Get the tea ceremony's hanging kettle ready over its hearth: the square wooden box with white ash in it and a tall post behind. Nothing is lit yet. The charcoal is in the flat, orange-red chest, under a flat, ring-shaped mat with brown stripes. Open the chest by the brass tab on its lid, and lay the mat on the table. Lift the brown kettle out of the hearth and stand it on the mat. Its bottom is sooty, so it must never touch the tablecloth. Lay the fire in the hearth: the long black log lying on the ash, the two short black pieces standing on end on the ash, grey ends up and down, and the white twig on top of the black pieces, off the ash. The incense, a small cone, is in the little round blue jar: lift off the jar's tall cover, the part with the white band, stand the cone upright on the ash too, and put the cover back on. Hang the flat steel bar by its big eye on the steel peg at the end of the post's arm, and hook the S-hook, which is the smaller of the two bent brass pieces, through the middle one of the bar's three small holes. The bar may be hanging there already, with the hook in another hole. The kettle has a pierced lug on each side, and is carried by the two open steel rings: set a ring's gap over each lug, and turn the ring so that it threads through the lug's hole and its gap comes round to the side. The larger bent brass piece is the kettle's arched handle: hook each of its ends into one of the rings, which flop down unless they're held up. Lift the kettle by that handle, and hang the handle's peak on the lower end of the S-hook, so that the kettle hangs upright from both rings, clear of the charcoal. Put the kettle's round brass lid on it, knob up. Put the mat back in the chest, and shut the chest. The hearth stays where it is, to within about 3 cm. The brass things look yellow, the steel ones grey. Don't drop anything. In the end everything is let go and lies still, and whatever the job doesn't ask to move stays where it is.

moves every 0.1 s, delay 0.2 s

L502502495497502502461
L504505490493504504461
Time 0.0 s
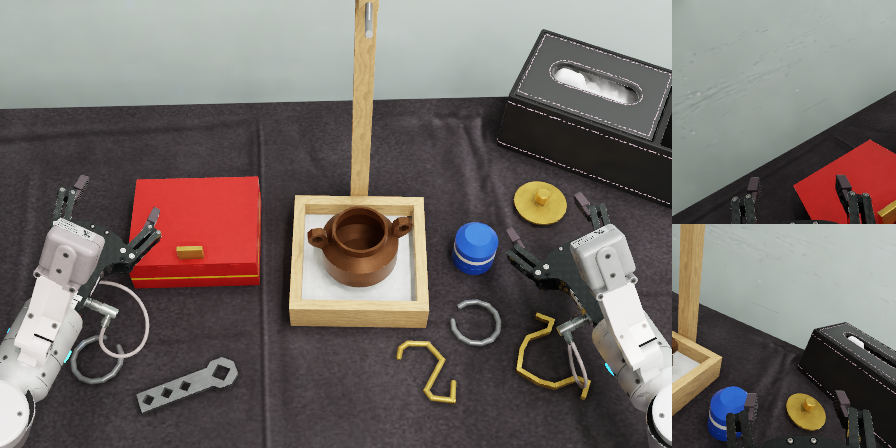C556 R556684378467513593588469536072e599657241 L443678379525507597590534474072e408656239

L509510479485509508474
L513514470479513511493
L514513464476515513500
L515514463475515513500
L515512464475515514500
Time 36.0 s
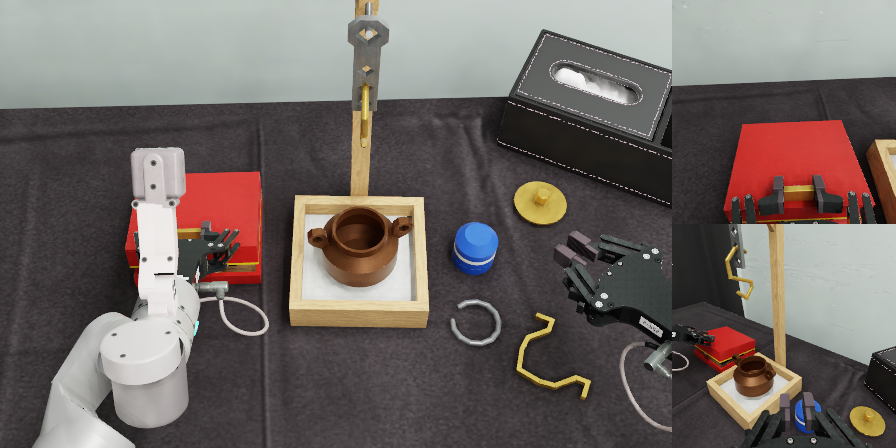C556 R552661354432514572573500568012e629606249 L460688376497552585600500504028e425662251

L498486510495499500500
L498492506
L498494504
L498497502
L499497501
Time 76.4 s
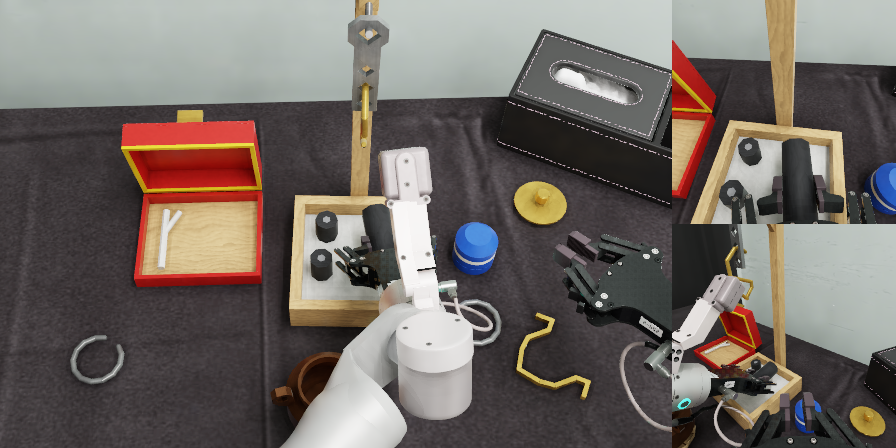C556 R552661354432514572573500568012e629606249 L513693375488556582599499515030e461656269

L499512499e495494509
L497502503
L497501501
hold
hold
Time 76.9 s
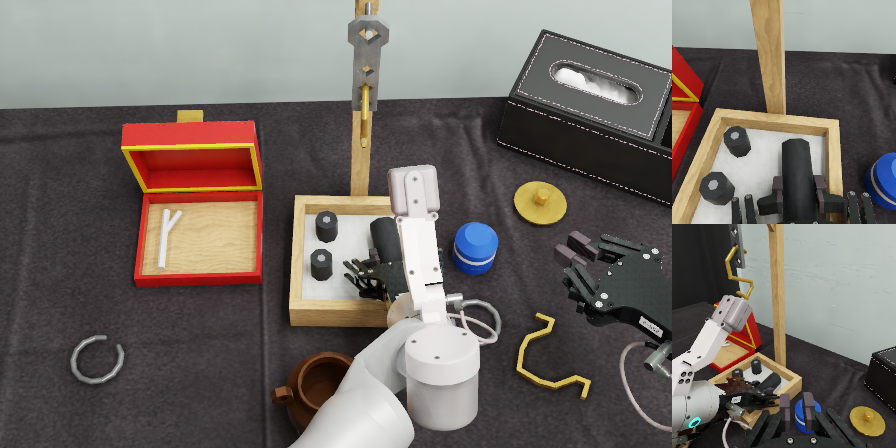C556 R552661354432514572573500568012e629606249 L515699375488556582599499515030e462655271

L499500500500499500514
L499500500500499500507
L500500500500500500506
hold
hold
hold
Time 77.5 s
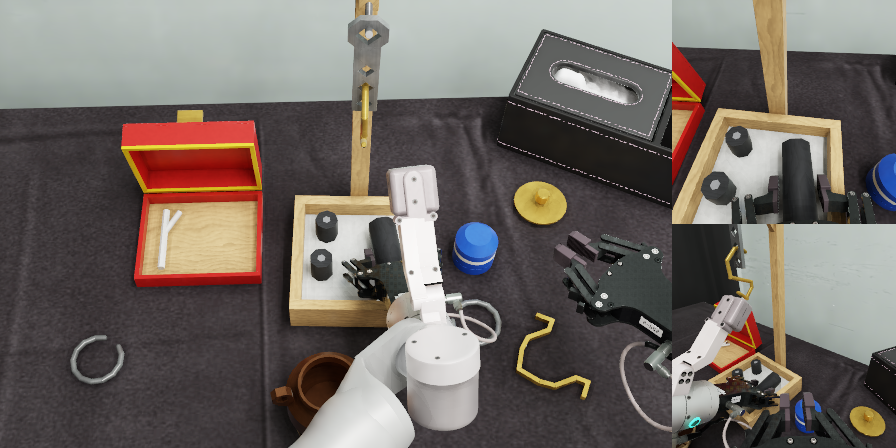C556 R552661354432514572573500568012e629606249 L514699375487556582599499516037e461655271

L500495497
L501490494
L496482490
L491475487
L467480492500502499500e458506497
L448488497500505499500e441506493
L433499503501504502500
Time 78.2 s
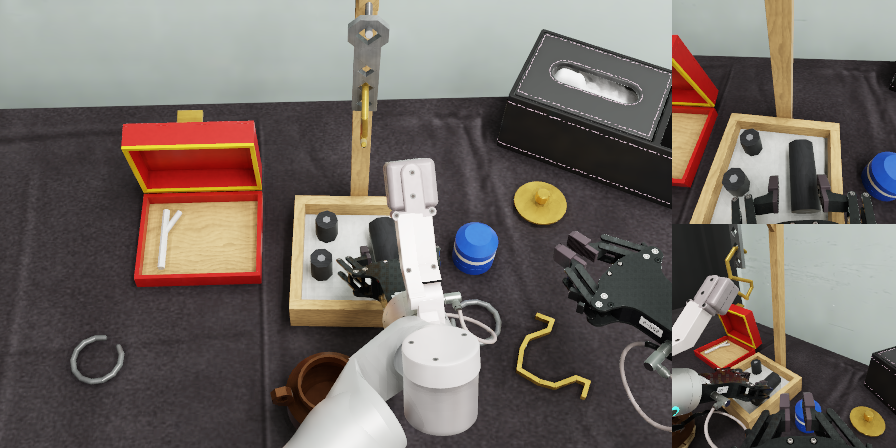C556 R552661354432514572573500568012e629606249 L512691371489556582599499514037e455656269

L436505505501503501500
L436510507
L435512508500501500500
L437514509
L435514509500501501500
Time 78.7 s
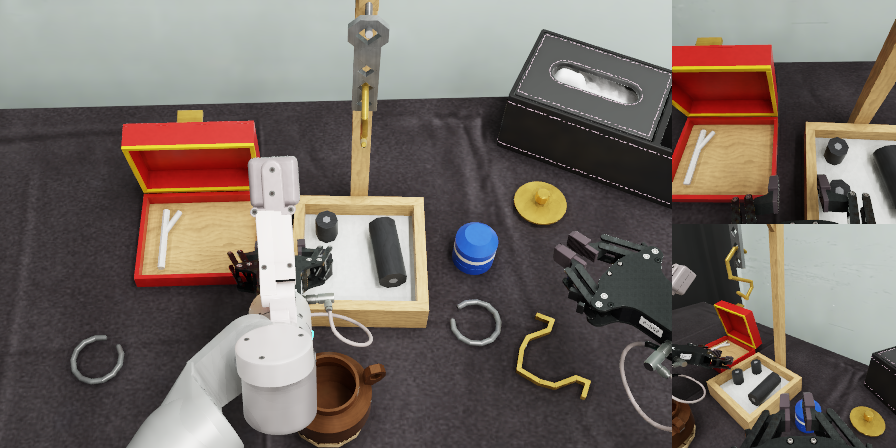C556 R552661354432514572573500568012e629606249 L482692372494556583600499507037e429657263

L441513508
L444513508e474492487
L461509505500500501500e485495490
L474507503
L489503501
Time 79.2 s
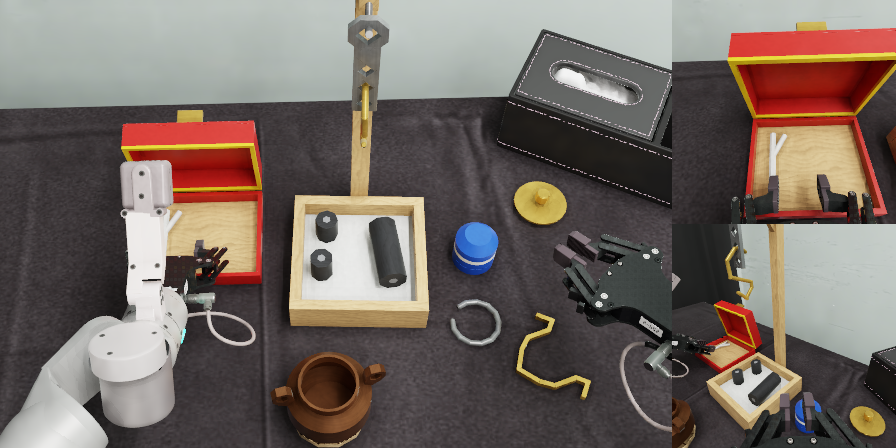C556 R552661354432514572573500568012e629606249 L455698375496556583600500505037e412652257

L494501500
hold
hold
hold
hold
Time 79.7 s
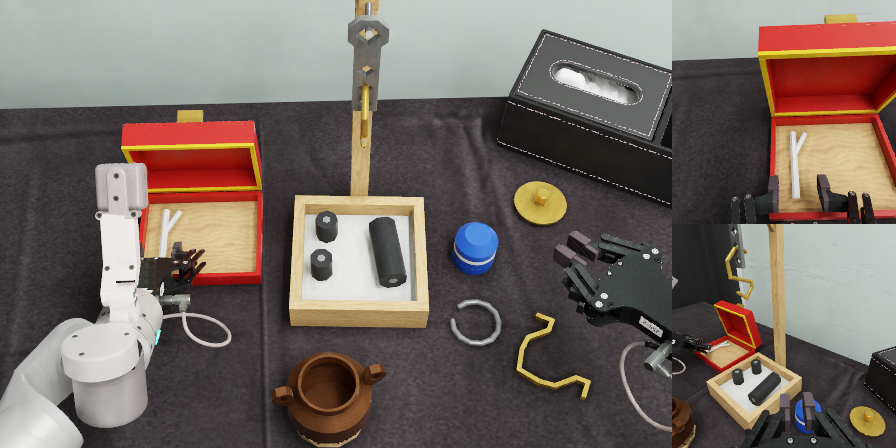C556 R552661354432514572573500568012e629606249 L450699376496556583600500505037e410651256

L499503505500500499481
L500507510500500499481
L499511517500500500488
L501513521
L500510517
L501506511
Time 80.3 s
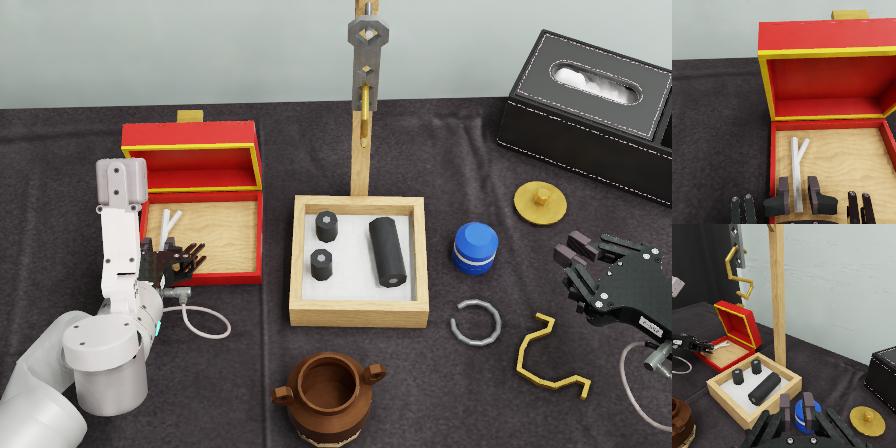C556 R552661354432514572573500568012e629606249 L449703380497556583600499504018e412651258

L501503505
L501501502
hold
hold
hold
